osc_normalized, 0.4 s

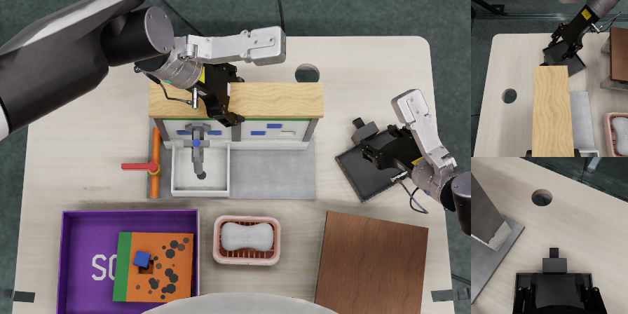R 434 -264 80, 60 32 -73, 47 -88 1, 51. L 463 -3 217, 0 -50 -87, -100 1 0, 55. Camera 145 -1 1092, 25 0 -97, -1 -100 0

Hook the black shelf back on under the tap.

[0.020, 0.005, -0.043, 0.000, 0.001, 0.002, -0.51, 0.004, 0.003, -0.024, 0.000, 0.000, 0.000, -0.23]
